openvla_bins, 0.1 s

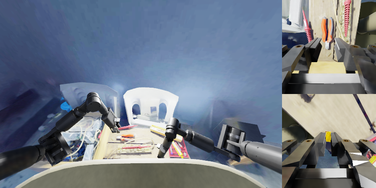R 158 474 687, 0 77 63, 70 -46 55, 11. L -173 270 694, 25 74 62, 1 64 -77, 29. Base. Camera 818, 0 -78 -63

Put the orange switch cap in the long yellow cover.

128 128 125 127 128 127 12 128 128 128 128 128 128 98 128 128 128
